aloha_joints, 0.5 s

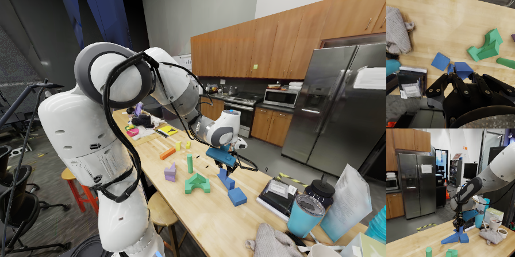R joints -29 -4 5 -143 3 140 -15, 419 -179 165, -1 2 -100, 18 98 2, 36. Camera -103 -315 688, 77 47 -44, 50 -86 -5
[-0.500, -0.072, 0.088, -2.504, 0.044, 2.438, -0.265, 0.40]

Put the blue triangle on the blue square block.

[-0.562, 0.051, 0.016, -2.476, 0.014, 2.543, -0.359, 0.01]
